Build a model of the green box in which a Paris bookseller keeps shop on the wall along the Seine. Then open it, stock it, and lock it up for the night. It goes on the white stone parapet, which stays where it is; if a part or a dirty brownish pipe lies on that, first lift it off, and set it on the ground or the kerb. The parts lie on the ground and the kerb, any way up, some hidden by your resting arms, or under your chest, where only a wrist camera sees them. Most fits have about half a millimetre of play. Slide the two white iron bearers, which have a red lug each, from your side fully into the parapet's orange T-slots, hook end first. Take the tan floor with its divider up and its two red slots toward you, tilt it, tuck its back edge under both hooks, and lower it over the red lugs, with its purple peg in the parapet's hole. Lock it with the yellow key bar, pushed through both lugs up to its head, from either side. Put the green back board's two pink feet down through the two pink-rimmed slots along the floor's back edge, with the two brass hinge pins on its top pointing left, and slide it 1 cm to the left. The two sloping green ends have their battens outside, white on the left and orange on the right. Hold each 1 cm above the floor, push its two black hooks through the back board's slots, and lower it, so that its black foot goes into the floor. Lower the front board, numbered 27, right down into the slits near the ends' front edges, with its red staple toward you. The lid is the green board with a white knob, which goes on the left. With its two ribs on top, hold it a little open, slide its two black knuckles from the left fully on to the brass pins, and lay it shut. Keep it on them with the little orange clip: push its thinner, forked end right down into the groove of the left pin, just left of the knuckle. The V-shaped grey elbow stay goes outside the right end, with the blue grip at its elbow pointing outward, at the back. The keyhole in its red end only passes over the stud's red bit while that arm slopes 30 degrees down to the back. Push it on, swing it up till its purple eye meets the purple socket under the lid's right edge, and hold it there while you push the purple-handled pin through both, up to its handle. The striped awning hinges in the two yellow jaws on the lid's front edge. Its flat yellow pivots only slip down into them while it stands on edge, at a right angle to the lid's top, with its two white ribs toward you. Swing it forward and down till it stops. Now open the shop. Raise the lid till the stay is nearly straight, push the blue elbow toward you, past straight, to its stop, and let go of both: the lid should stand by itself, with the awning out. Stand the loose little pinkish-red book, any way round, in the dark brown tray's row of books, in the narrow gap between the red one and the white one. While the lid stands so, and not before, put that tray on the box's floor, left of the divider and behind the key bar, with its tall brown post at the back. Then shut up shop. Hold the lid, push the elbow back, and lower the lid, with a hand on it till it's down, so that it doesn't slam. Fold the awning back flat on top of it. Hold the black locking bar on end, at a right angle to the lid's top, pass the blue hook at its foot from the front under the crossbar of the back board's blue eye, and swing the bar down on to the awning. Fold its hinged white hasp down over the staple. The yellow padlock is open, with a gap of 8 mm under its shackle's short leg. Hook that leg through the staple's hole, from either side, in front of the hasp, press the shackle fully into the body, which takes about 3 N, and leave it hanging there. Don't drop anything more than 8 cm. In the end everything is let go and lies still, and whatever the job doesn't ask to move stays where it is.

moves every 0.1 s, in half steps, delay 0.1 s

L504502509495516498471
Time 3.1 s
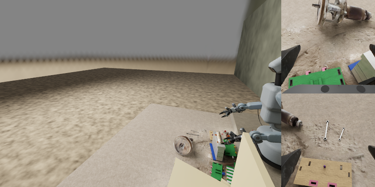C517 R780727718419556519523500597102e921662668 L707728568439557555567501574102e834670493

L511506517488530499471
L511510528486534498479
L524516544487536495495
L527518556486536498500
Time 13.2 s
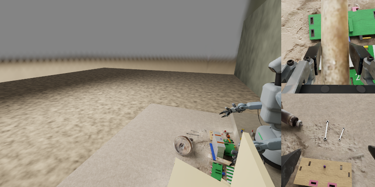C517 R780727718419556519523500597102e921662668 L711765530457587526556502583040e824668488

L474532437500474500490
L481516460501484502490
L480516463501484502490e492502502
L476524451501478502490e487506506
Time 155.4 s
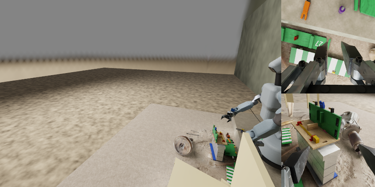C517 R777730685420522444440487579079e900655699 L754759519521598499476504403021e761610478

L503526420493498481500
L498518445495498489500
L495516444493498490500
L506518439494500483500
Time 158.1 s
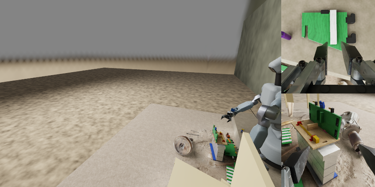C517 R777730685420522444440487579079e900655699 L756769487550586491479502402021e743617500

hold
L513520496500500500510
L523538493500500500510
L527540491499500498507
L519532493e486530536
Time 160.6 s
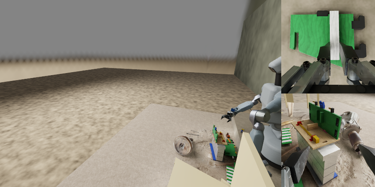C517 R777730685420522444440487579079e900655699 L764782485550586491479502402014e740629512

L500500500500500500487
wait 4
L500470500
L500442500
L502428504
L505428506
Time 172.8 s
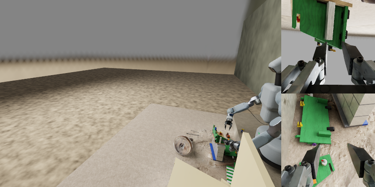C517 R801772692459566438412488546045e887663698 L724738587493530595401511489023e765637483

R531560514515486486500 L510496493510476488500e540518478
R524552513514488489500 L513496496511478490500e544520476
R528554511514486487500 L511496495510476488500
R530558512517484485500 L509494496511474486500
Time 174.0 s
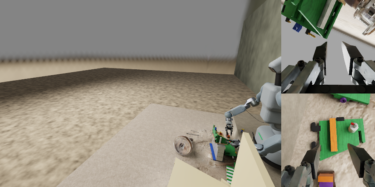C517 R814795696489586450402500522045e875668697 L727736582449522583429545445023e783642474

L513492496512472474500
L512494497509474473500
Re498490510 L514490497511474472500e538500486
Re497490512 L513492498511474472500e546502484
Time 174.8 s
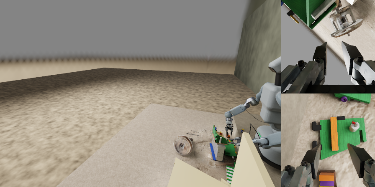C517 R814795697489586450402500522045e875666698 L730734578431536563478572434023e794641470

L513492498512480470500e548498488
L508490494512478470500
L510490497511480468500
L509490500511482468500
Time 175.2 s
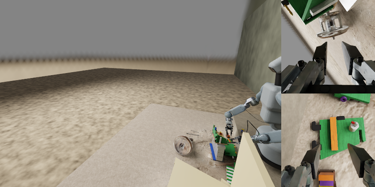C517 R814795697489586450402500522045e875666699 L732734576432548555506579439023e800639468

L509488500512482470500e530494492
L509490500512484470500e534496492
Re497492508 L509490496514482469500
Re496492511 L505490496514484469500
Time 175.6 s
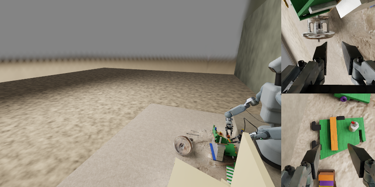C517 R814795697488586450403500522045e874666699 L734733575437560550533579448023e803637466

L508492498514486469500
L505490497514488469500
L507490496516488468500
L505490496516488470500e513486494
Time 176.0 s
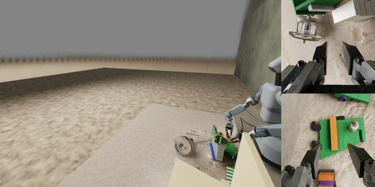C517 R814795697489586450402500522045e874665700 L736732574448569551557572461023e803633464

L506492495516488470500e515490495
L503494492516488470500
L502496490516488470500
L501498488519490471500
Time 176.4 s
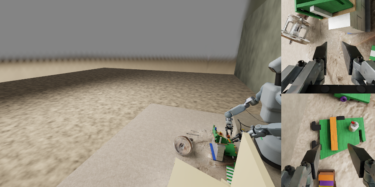C517 R814795697489586450402500522045e874665700 L738730574462573557578559477023e804630463

L503498488519490471500
L501500484519488471500
L503498488522490472500
L502500486523490473500
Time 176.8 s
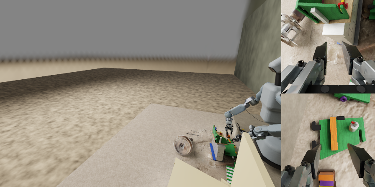C517 R814795697489586450402500522045e874665700 L740729573472571565589544489023e806629463

Re497492508 L501502484524490475500
Re495492509 L503502483526490476500
R504502503 L500502482529490477500e526526507
L500502482530490479500e527532509
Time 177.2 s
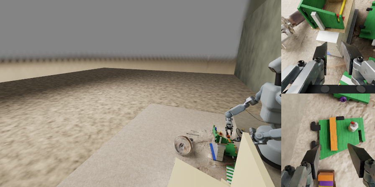C517 R814795697489586450403500522045e874664701 L741728571481561577596528502023e809631463

L498502483529488482500
L503504483530488483500
L506504484533488486500
L506506481533488490500
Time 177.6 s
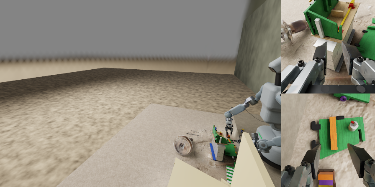C517 R814795697489586450403500522045e873664701 L741726569482543588598513514023e814638465

L506508481531488496500
L504508485519490498500e539544525
L503508488516490501500e545544529
L498496487521488507500
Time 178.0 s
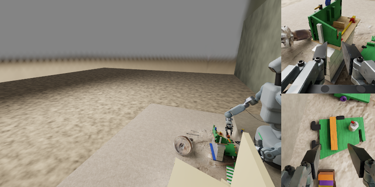C517 R814796697489586450403500522045e873664701 L743726566476526593597507523023e821647470

L500502482521488507500
L501506488510494502500e528532526
L501506497e521520516
L496496500
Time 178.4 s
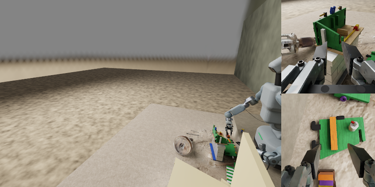C517 R814796697489586450403500522045e873664701 L743727564470516594595507529023e827653475

hold
hold
hold
R497520486500500500486
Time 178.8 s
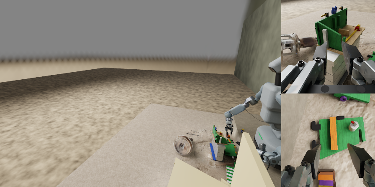C517 R814796697489586450403500522045e873665700 L743726564470515594595507530023e828654475

R495536476500500500486
R495540471500500500490
R496532482
R498518492
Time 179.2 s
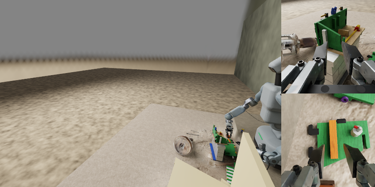C517 R813802692488586451402499522032e870668698 L743726564470515594595507529023e828654476

R498514492
R499516494
R500516491
R500510496
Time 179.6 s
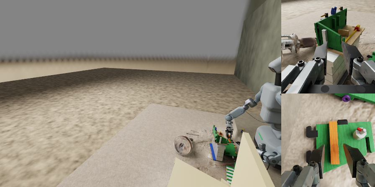C517 R812805690488586451402500522031e867670695 L743726564470515594595507529023e828654476

R499510498
R498512496
R499512494
R500510496
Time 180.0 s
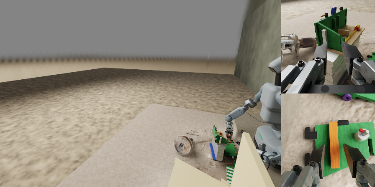C517 R812808689488586451402500522031e865671694 L743726564470515594595507529023e828654476

R501506497
hold
hold
hold
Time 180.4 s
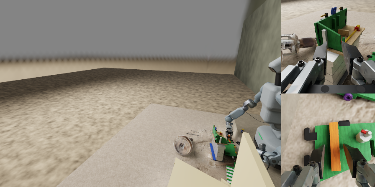C517 R812809689488586451403500522031e864672693 L743726564470515594595507529023e828654476

R501500502500500500468
R501500502500500500468
R500500500500500500480
R500500500500500500487
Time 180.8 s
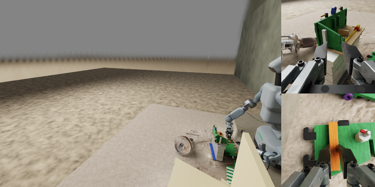C517 R812809689488586451403500522014e865671694 L743726564470515594595507529023e828654476

R500500500500500500486
R500500500500500500486
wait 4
R500470500
R500442500
R483436493503490510490
R468446480503480521490
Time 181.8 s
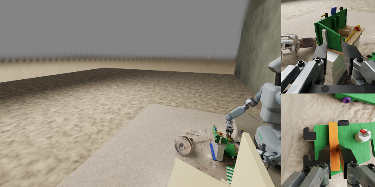C517 R812802690489587452402499522014e871668697 L743726564470515594595507529023e828654476

R459452475503474525490
R465456479506472526490
R463456478506472526490
R466456476504472527490
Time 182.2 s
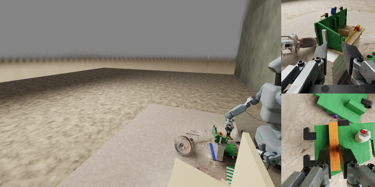C517 R805793687482586453402481503014e877663702 L743726564470515594595507529023e828654476

R464456477504472527490
R468456480506472526490e506468526
R465454479506472526490e502466528
R467454483508472525490
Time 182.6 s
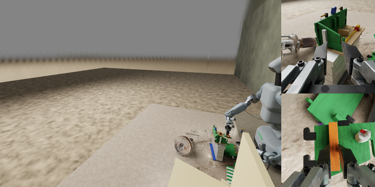C517 R797784684475584453409463483014e880658705 L743726564470515594595507529023e828654476

R464454482506472526490
R465454479506472526490
R464456482506474526490
R466456481504472527490e490468525
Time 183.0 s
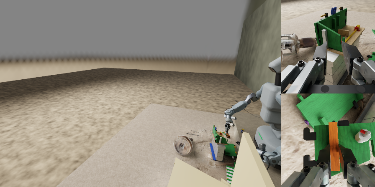C517 R791775681469582452423449463014e881653709 L743726564470515594595507529023e828654476

R467456483506472526490e485466528
R472458487508472525490
R469458482506472526490
R470458484506474526490
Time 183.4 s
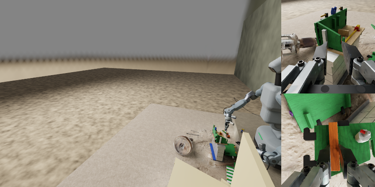C517 R784767678464578448443438446014e879648713 L743726564470515594595507529023e828654476

R468458484506474526490e485474519
R468460484506474526490e479472521
R471462485506472526490
R472462485506472526490
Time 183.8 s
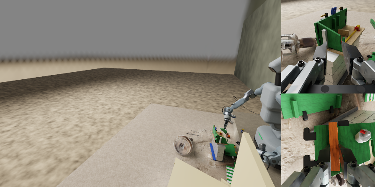C517 R778759675460573444468432434014e877645715 L743726564470515594595507529023e828654476

R472464487508474525490
R472464487506474526490
R473466486506474526490
R472468489506474526490e478486511
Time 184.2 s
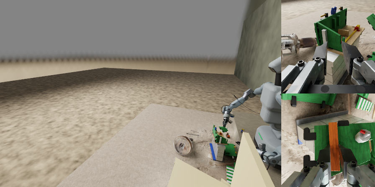C517 R773752672458568440495432427014e874643717 L743726564470515594595507529023e828654476

R472470487506474526490e476488510
R472472489509474527490
R474474488506474526490
R474476488506474526490
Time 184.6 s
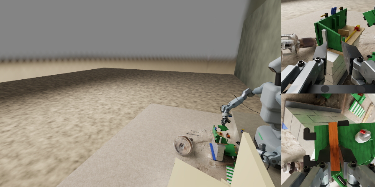C517 R768746669458563435523438425014e870641718 L743726564470515594595507529023e828654476

R473480491508474525490
R475480490506474526490
R473480491506474526490
R477484494508474525490
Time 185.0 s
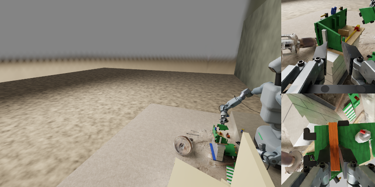C517 R763742666461558429551450431014e864642718 L743726564470515594595507529023e828654476

R474486493506474526490
R476488492506474526490
R477492494508476525490
R477492494508476525490
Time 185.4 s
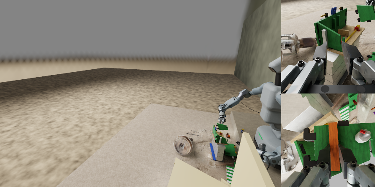C517 R759740664464555425570463439014e859644717 L743726564470515594595507529023e828654476

R479496493506474526490
R477500494506474526490
R478504495508474525490
R478504495506474526490
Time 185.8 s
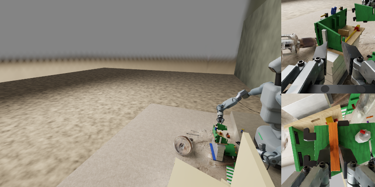C517 R755739661469552420587481454014e851646715 L743726564470515594595507529023e828654476

R479506497506476526490
R481512498507478523490
R487508500504488513490
R488508499
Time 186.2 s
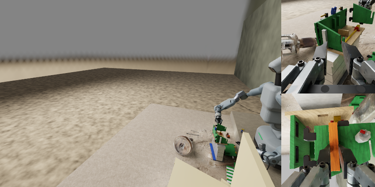C517 R752741660475551418595498469014e844649711 L743726564470515594595507529023e828654476

R491510500
R488510495
R490510494e495518485
R491510495e495520485
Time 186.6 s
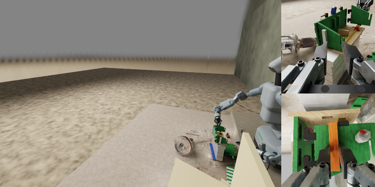C517 R750743659475551418595499470014e841650710 L743726564470515594595507529023e828654476

R489508496
R493504499
hold
hold
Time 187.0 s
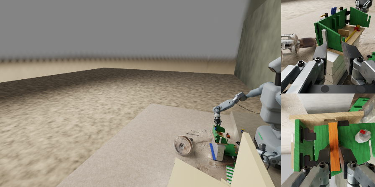C517 R749744659475551418595499470014e840652708 L743726564470515594595507529023e828654476

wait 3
R497500499
R494500501
R492500502
R490498503
R491496504
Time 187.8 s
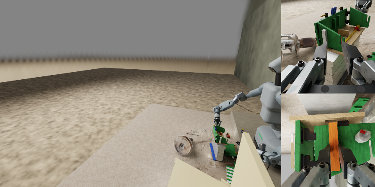C517 R748745659475551418595499470014e840653707 L743726564470515594595507529023e828654476

R490496503
R490496503
R488496503
R487496504
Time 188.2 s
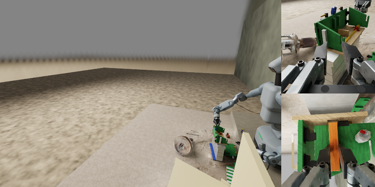C517 R747745659475551418595499470014e838653707 L743726564470515594595507529023e828654476

R485498505e489510487
R483498506e487510486
R482498504499500498490
R483498506
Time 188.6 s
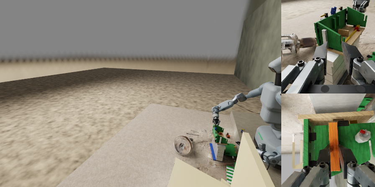C517 R745744660475551418596499470014e836654705 L743726564470515594595507529023e828654476

R481500507
R488500503
R494498501
R496496502
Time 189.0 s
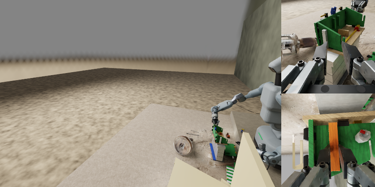C517 R743745661476551418596498471014e833655703 L743726564470515594595507529023e828654476

R496496502
R496496500
R496496500
R496496500
R496498500
R496498502
R496498502
R496498502
R496498502
R496498502
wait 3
R498502501
R500504500
R503508501
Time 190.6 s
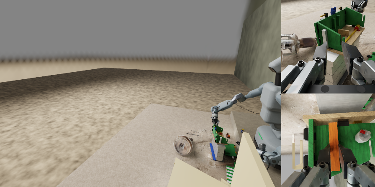C517 R743745661476551418596498471014e833655703 L743726564470515594595507529023e828654476

R503510501
R503514501
R503516501
R504516503500502500490
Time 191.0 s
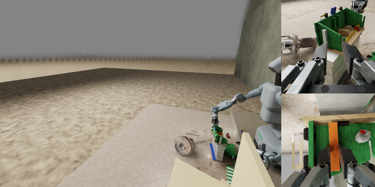C517 R743746661476551417596499471014e832655702 L743726564470515594595507529023e828654476

R504518503
R502514504
R502508504
R502508504
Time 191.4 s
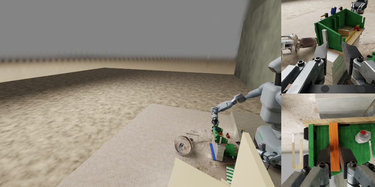C517 R743747661475550417596499471014e832656702 L743726564470515594595507529023e828654476

R502508504
R501508502
R501508502
R502508504
R502508504
R501504502502500499514
R500502500500500500510
R500502500500500500508
R505504497
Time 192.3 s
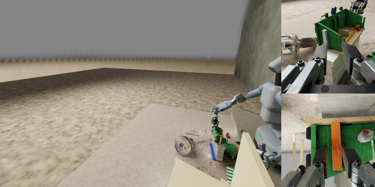C517 R742747661475550417596500471023e832656701 L743726564470515594595507529023e828654476

R508504498
R508504498
R507504496
R507504496
R507504496
R508504498
R508506498
R508506498
R508506498
R508506498
R508506498
R506504499
R506504499
R504504498
R504504498
R504502498
R505502497
R506502499
R504502500
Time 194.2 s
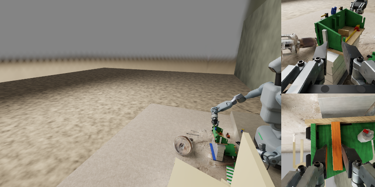C517 R742747661475550417596500471023e832656701 L743726564470515594595507529023e828654475

R504502498
R504502498
R504502498
R504502498
R511488523 L500510496491490491522
R519472548 L501518493480482483522
R506450553499504503500 L510524493480484481515
